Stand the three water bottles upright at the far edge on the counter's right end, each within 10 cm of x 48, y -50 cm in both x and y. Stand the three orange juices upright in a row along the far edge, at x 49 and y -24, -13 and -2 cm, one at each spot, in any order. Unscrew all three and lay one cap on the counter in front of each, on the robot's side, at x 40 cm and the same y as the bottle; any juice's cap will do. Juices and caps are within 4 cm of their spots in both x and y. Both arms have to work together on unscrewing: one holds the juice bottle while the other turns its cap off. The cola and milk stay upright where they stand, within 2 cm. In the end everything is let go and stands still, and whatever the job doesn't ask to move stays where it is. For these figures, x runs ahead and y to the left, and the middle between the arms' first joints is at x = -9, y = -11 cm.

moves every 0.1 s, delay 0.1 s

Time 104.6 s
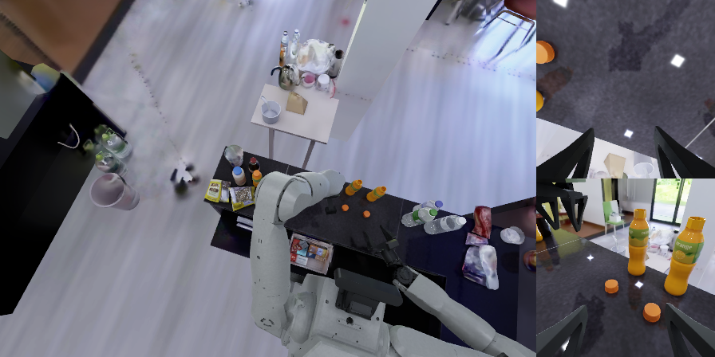C572 R612809284462517591592499538072e702764159 L554808323500600501401500486055e493670288

L466488511500498499500
L465488511
L468486511
L469486511500499499500e462501491
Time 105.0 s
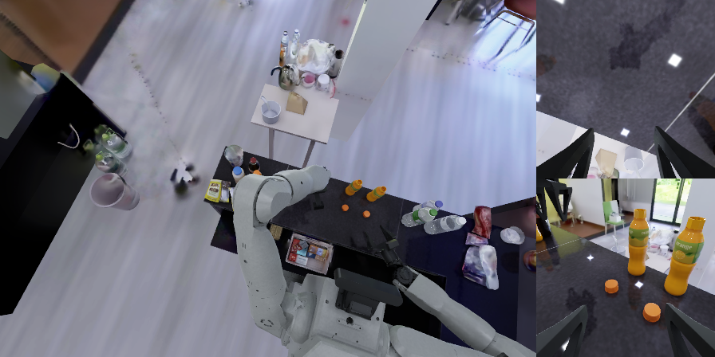C572 R612809284462517591592499538072e702764159 L541804327500600500401500485055e479670285

L468487511e460503491
L467488511
L466488510500498499500
L469487511
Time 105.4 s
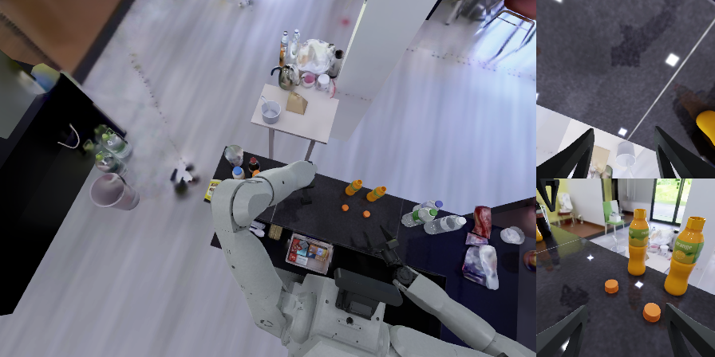C572 R612809284462517591592499538072e702764159 L527801331500600500402500482055e466671282

L469487511e464505487
L467487511e463507487
L467488512500498499500
L467487513
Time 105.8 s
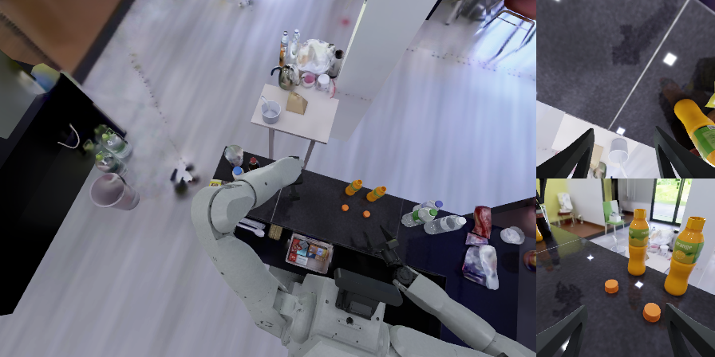C572 R612809284462517591592499538072e702764159 L513797334500600499402500481055e454672277

L468487513e470507485
L468487512501499499500e467509485
L467488512
L466488511
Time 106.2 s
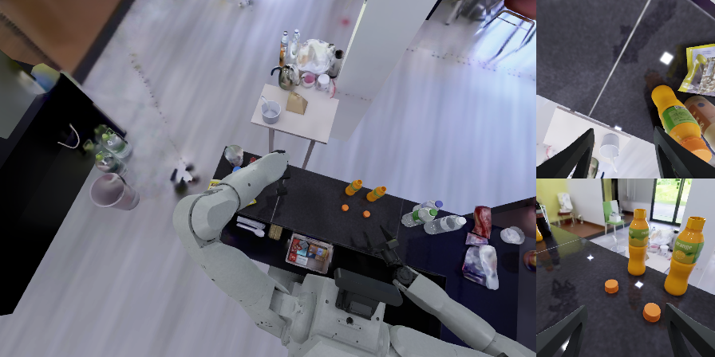C572 R612809284462517591592499538072e702764159 L500793339500600499402500480055e445674272

L470487511
L482490508
L485492507501499499500e482509492
L484493507e481510492
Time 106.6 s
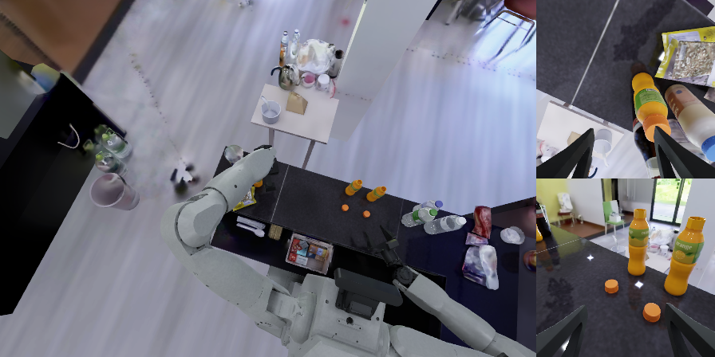C572 R612809284462517591592499538072e702764159 L491790342500600500402500480055e438676268

L484494506
L485494506
L492495503
L494495503
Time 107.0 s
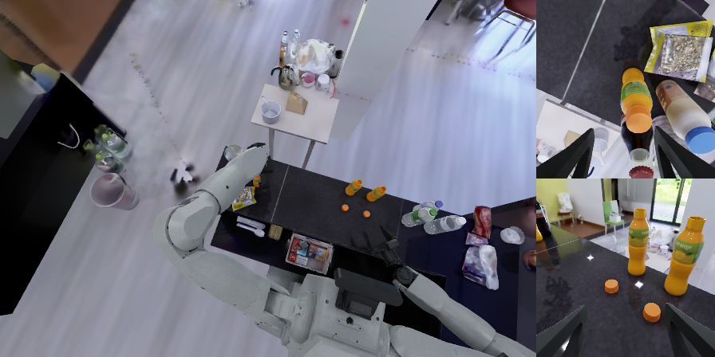C572 R612809284462517591592499538072e702764159 L485789343500600500402500479055e433678266

L493496503
L492496504e489508496
L492496504e488509496
L493497503500499499500
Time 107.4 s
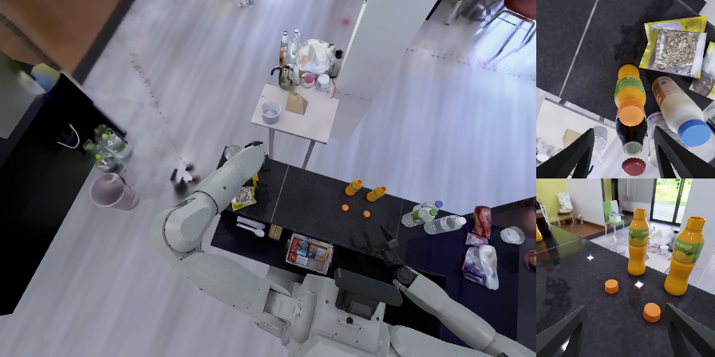C572 R612809284462517591592499538072e702764159 L483788344500600500402500479055e432679265

L493496503
L495496502
L497497501
hold
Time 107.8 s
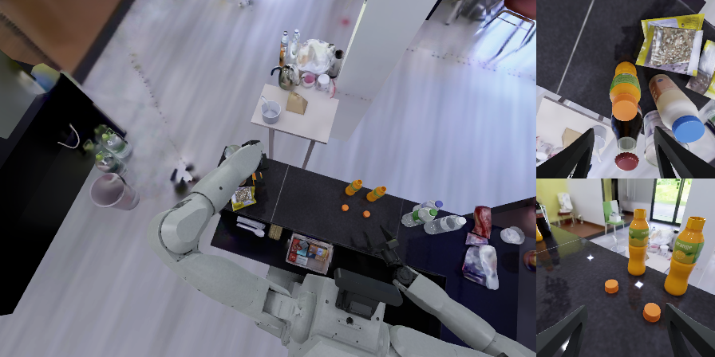C572 R612809284462517591592499538072e702764159 L481787345501600500402501479055e430681264

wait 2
L500509499
L500519498
L501526498
L502530496
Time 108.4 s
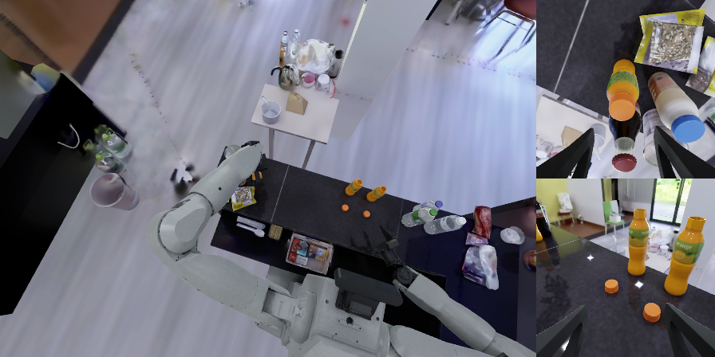C572 R612809284462517591592499538072e702764159 L480791345500600501402500479055e428683265

L501526497e490519509
L501519499e491517507
L501511499500500499460
L500506499500500500460
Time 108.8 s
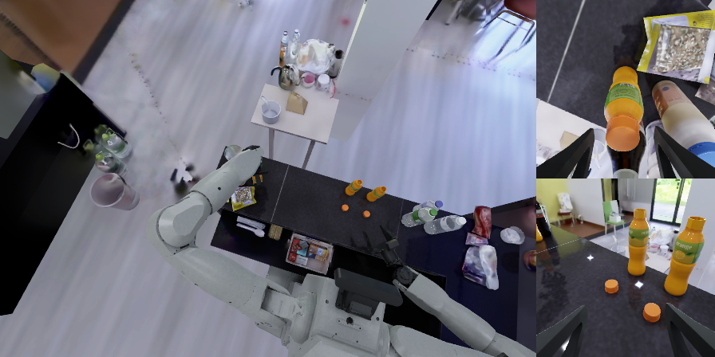C572 R612809284462517591592499538072e702764159 L481799345501600500402501479042e426688268

L501502500500500500460
L501500500500499500469
L500501500500499500469
L501501501501500500470
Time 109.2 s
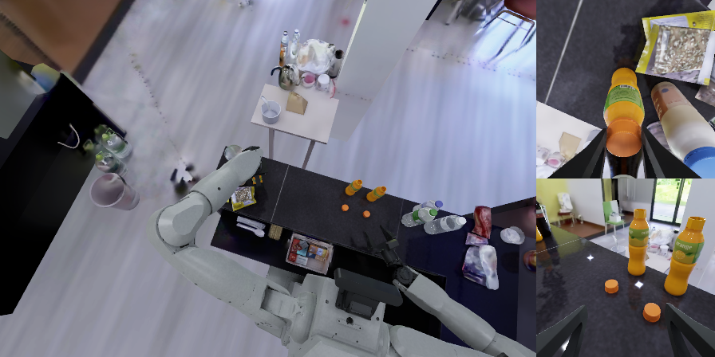C572 R612809284462517591592499538072e702764159 L480799345501600500402501479031e426689268

L501486498
L500472496
L501475498
L503482504
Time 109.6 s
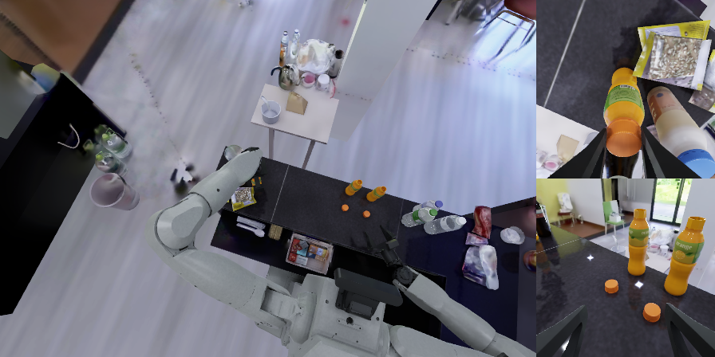C572 R612809284462517591592499538072e702764159 L480795342500600499402500479031e426687266

L503493504
L501497501
L500498501
L501497501
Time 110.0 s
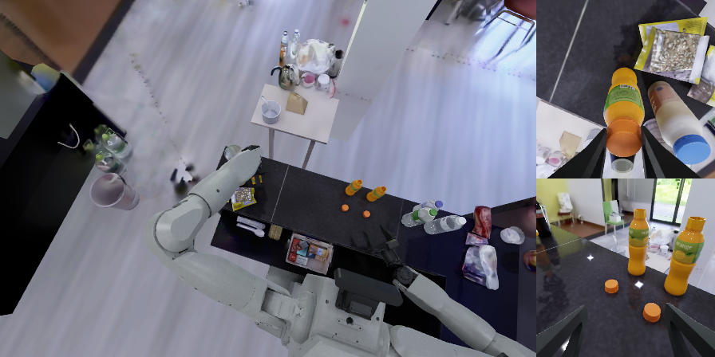C572 R612809284462517591592499538072e702764159 L480793343500600500402500479031e426686265

L501497501
L501497501
L500498501
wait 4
L512500500
L524500500
L534500499499502500490
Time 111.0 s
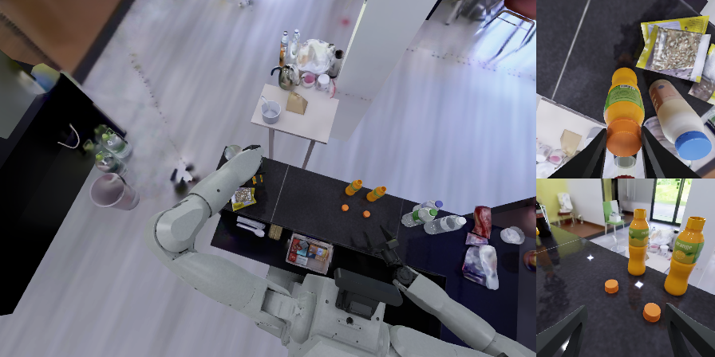C572 R612809284462517591592499538072e702764159 L485791344501600502402501479031e428685267

L535504497498504501490
L534507496499505501490e515503520
L534507496499507501490e513505519
L534506496498507500490
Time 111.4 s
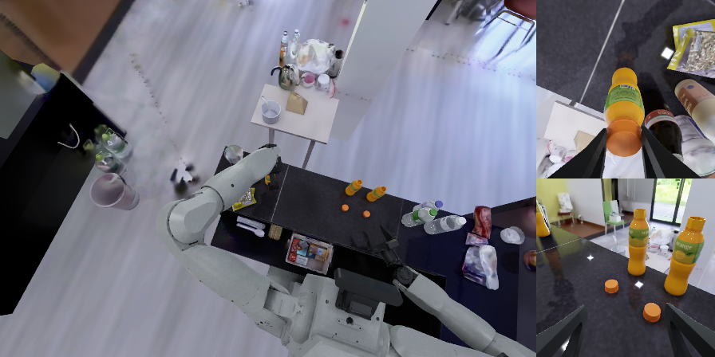C572 R612809284462517591592499538072e702764159 L500791343501600502401502486031e436683273

L532507497498507501490
R493502508500501500500 L534505498499508501490
R486503517500502500500 L536504498499508501490e520502519
R477504523500502501500 L535504498499508500490e519504519
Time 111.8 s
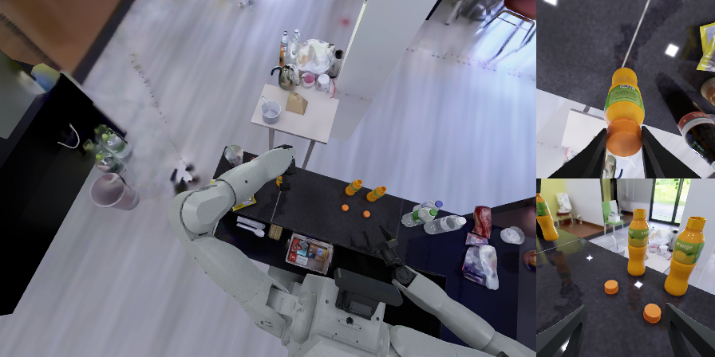C572 R609810286464518591593500537072e702768163 L514791343501600501400501497031e443683280

R475504526 L534505498499508500490
R475504528501501500500 L532506497499508501490
R476504528501502500500 L535505498499508501490
R475504528500502501500 L536505498499508501490
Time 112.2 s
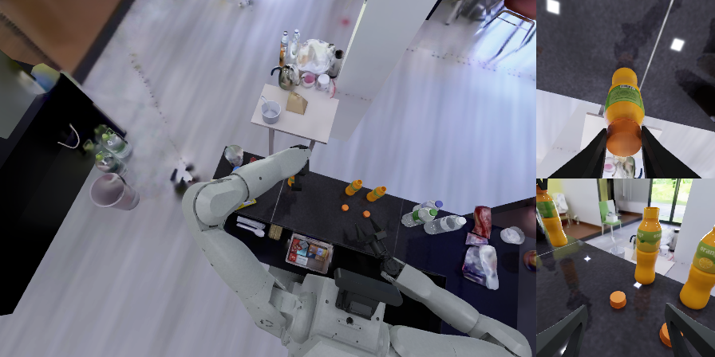C572 R600812296466518593594500534072e700780177 L529792342501600501400501508031e452683286

R474504527500502501500 L534505498499508501490e523507518
R475503528 L535504498499508501490e521508518
R474504527500502500500 L535505498499508500490
R476504528 L533507499499507501490
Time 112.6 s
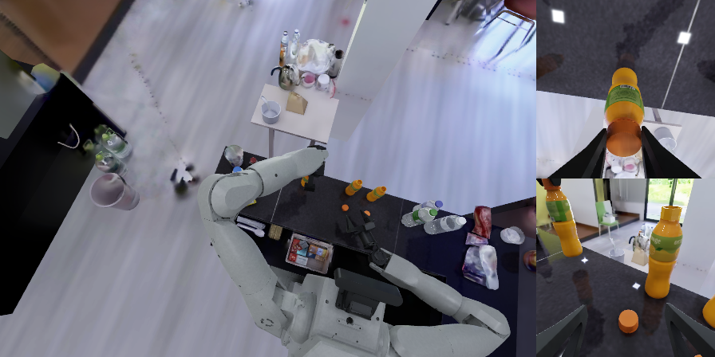C572 R591814306469517594595500531072e695790192 L543791342501600501402501518031e462684292

R474504528500502500500 L535506498499508501490
R476504528 L536504498499508500490
R475503527501502501500 L536503499499508500490
R476504526 L533505499500508501490
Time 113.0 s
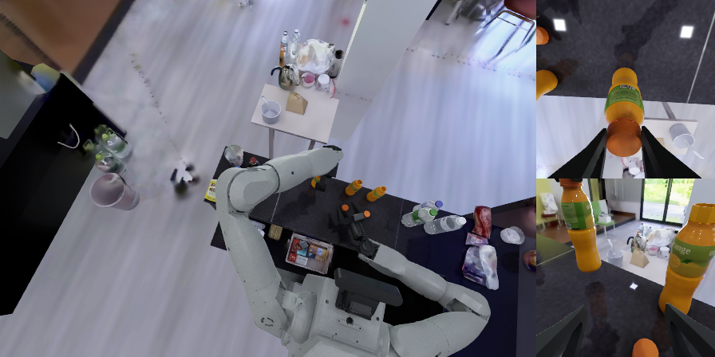C572 R582816316472517594596500529072e688799205 L557792342501600500404501529031e473685296

R478504525500502500500 L529506499500508501490
R485502516e483518515 L519506498499505501490
R489500513e485516509 L514508499499503500490e520498503
R492504510499502500500 L512509500500503500490e520498502
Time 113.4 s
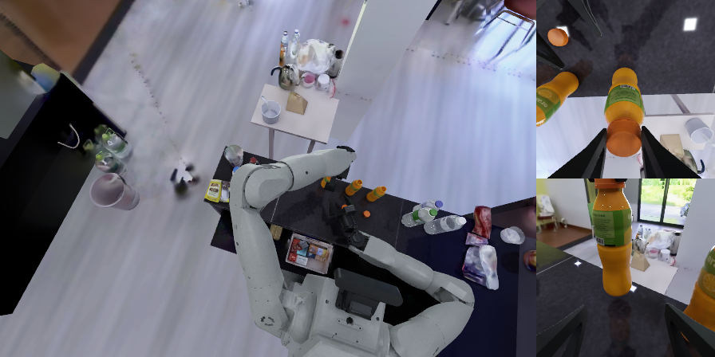C572 R576815324474515595596501526072e681805213 L567793341501600500407501536031e482685299

R491508507 L513508500
R494502505 L509508499
R498501502e494508497 L504511500
R502501501e496509494 L500512499e511499500
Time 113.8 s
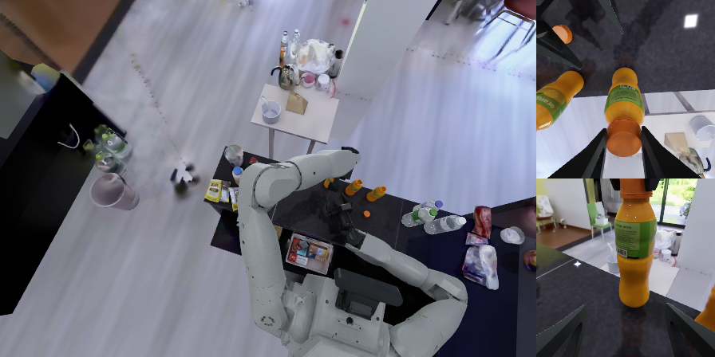C572 R573817325475517595597501526072e678808215 L570795341501600500408501539031e487685299

R501503500 L500511500e513496499
R499505499 L500510500
L501506500
L501507500
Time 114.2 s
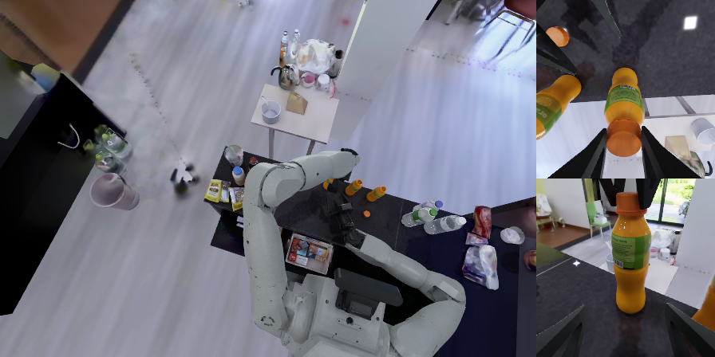C572 R574818325475518595597501525072e677810213 L571799341501600500408500538031e490684299

Re496507495 L499506500e507498499
Re496507495 L499504500e506497499
R500502498 L499504499
R499504498 L498504499
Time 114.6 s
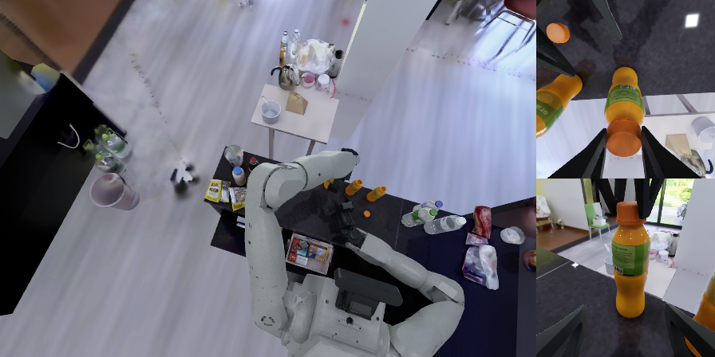C572 R574818325475517595597500525072e677811212 L571799342501600501408501539031e491683299

R501499501 L498504499
R501498501 L498504499
L499503499
L499502500
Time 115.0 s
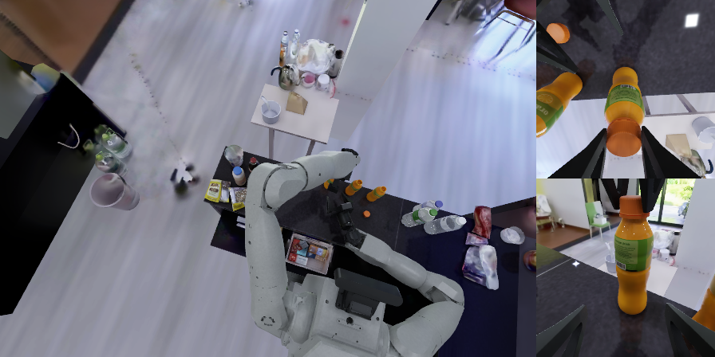C572 R574817325475517595597501525072e677811212 L571799342501600501408501538031e491683299

hold
hold
hold
R499502510
R498505519
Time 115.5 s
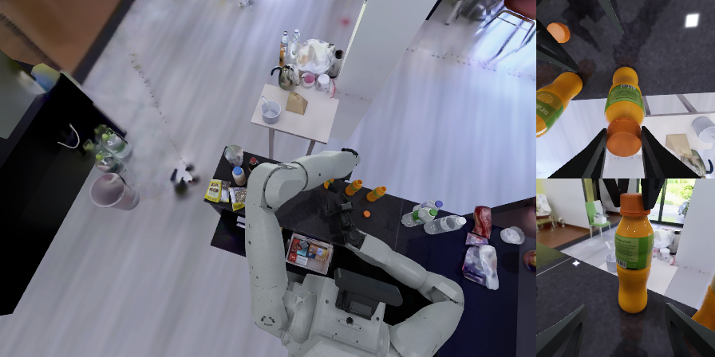C572 R574818326475518595597501526072e676812213 L571799342501600501408501538031e491683299

R497507528
R495505531 Le509493496
R495504531e483509517 Le511492494
R495504529e484509515
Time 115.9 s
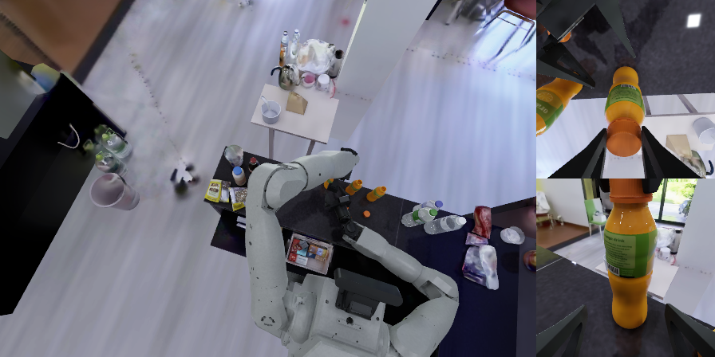C572 R573821337475518595597500526072e672814218 L571799342502600500407502538031e492682298

R496503517 L501501498
R495506511
R497504512 Le509494496
R499501510501500500460 Le508494496
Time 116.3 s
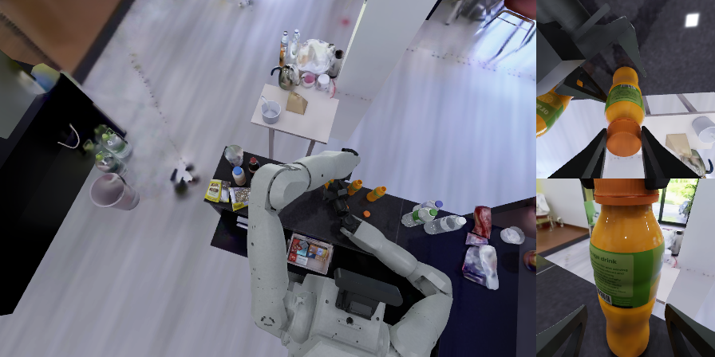C572 R572824343475518595597501525072e668815221 L571799342502600501408501538031e494681297

R499499505501501500460
R499497501501500500460
R500497501501500500460
R500497501501500500460
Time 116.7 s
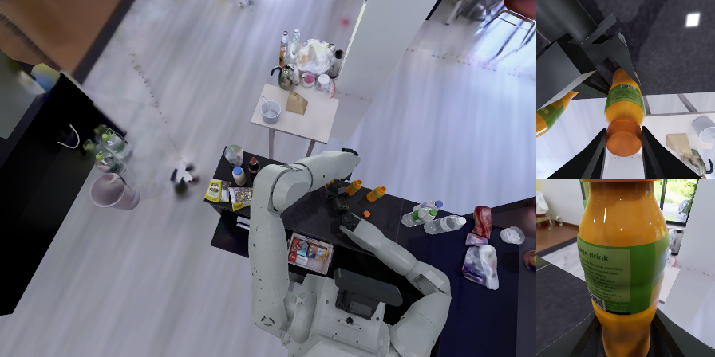C572 R572825345475518595597500525043e668816222 L571799342502600501408501538031e495680297

R500497501501500500460
R500497500 L499500500500477501490
R500497501 L499499500500453500490
R500498500 L500499500500440501490
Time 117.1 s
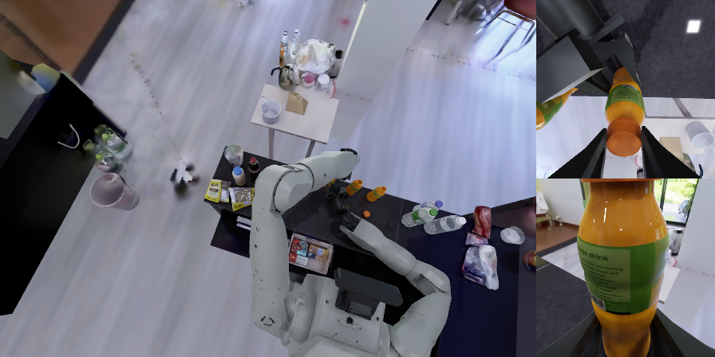C572 R572825345475518595597500525042e668816222 L572799342502600500401502515031e497678295

L500498500500434501490
L499498500500430501490
L498498500500427501490
L497498500499427501490e491505505
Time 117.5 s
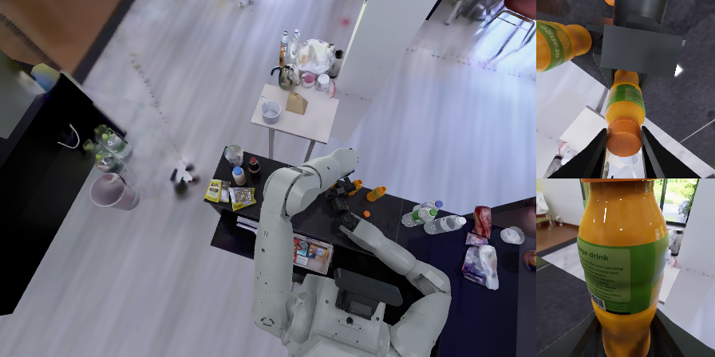C572 R572825345475518595597500525042e668816222 L572799342502600501417503444031e501676293

L497498500499427501490e485509508
L497498499499425501490e482511510
L496499500498423500490e484510509
L496495499498445501490e495501501
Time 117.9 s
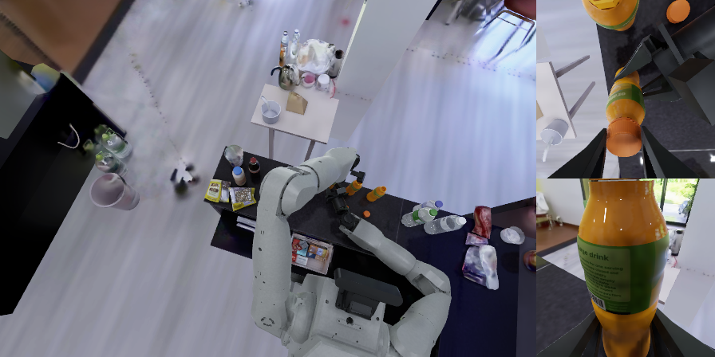C572 R572825345475518595597500525042e668816222 L572797343503600502479503402031e500676294

Re497504498 L495493499498467502490e505493494
Re497505498 L495491498499486502490
L498489500500497502490
R503499502 L500489500e516485485
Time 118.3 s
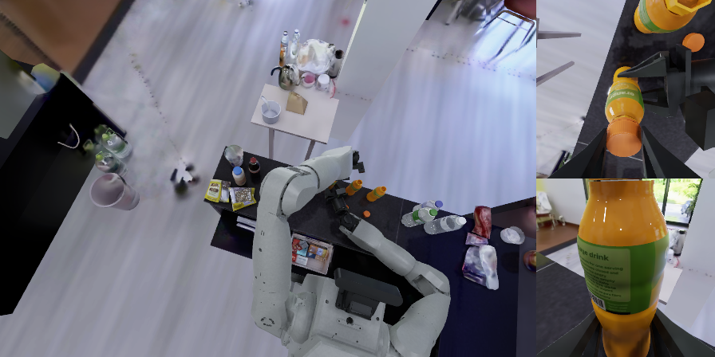C572 R571824344474518595596500527042e667816222 L571797342501600501507500400031e501675292

R503500503 L500487501e519482482
R503500502 L501486501
R503499501 L503488501
L501493501
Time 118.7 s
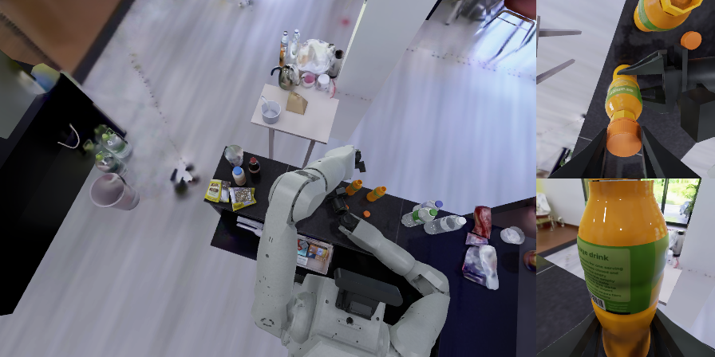C572 R572824345475517595597500525042e667817222 L571793342501600500508500400031e505671288

R499502499 L500495502e505494494
R496502498 L501496502e506495494
R496501498 L503496501
R497499499 L505496499
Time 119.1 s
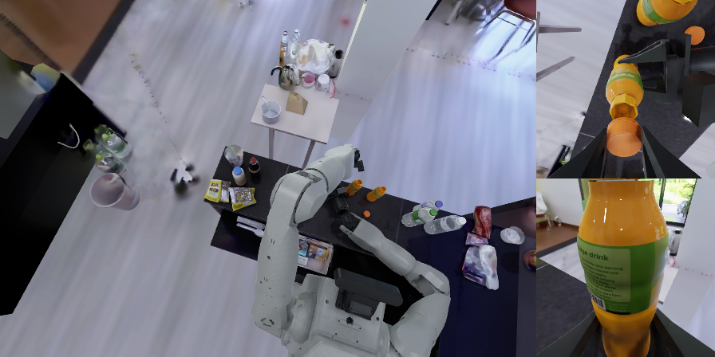C572 R573824345476518595597500525042e667817221 L570793342499600500508500400031e506670287

R498499499 L501497501
R498500500 L500498501
R499500500
hold
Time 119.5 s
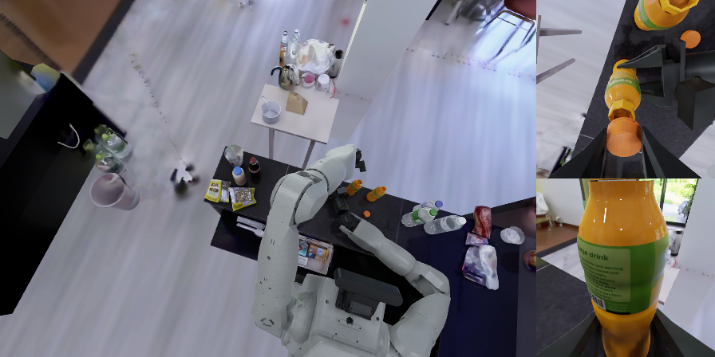C572 R572824345475518595597500525042e667817221 L571793342500600501508501400031e506670287

hold
R500500500500500500531
R500500500500501500531
R500500500500500500528
R500503499499500500508
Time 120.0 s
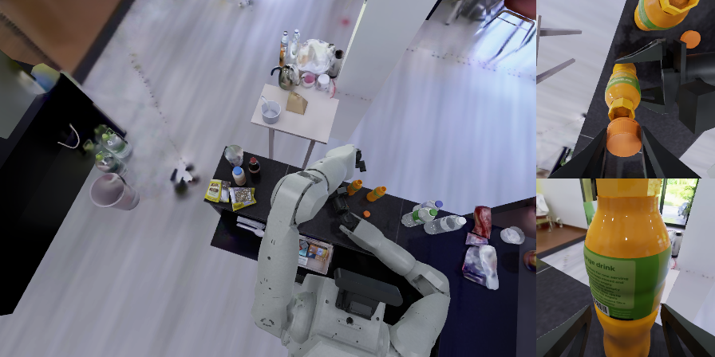C572 R572823345475517595597500525071e667817221 L571793342500600501508501400031e506670287

R501504500
R501503500
R501502500
R503499489
R505496479
R508493471 L497500493500508500490
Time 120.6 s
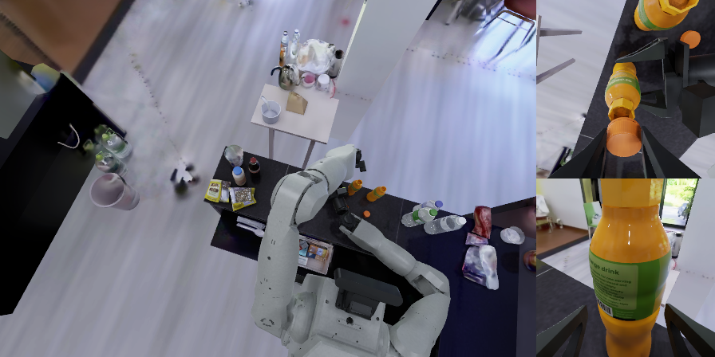C572 R572821342475516595597500525072e669816219 L571793342500600501508501400031e506669286

R511496468 L495500486500516500490e499492491
R511495466 L493500480500520500490e495489489
R510494466 L492499479501520500490
R510494466 L492499476500519500490
